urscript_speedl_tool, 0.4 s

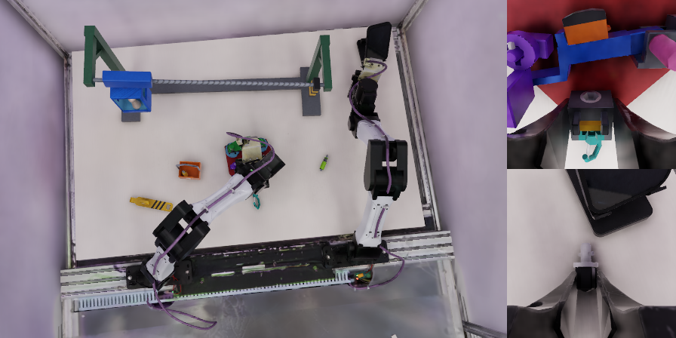R 366 1372 562, 19 46 87, 98 -1 -21, 20. L 8 1366 223, -6 94 34, 99 0 17, 38. Camera 1391, 1 98 19, 100 -1 0

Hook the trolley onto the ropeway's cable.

speedl(in_tool([0.016, -0.001, -0.124, 0.07, -0.07, 0.00]), a=5) # right
rq_move(255) # right
speedl(in_tool([0.000, 0.000, 0.000, 0.00, 0.00, 0.00]), a=5) # left
rq_move(255) # left
